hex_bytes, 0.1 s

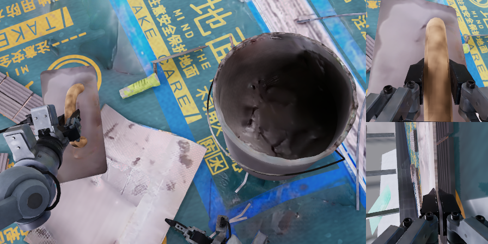R -36 1144 163, -83 21 51, 20 98 -9, 3. L -250 937 374, 8 65 76, 95 -27 13, 24. Camera 1176, 0 94 35, 100 0 0

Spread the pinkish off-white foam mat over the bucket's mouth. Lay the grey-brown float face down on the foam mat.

8037EE7FB80B800805FFF9657E47BE7DE802818FFF
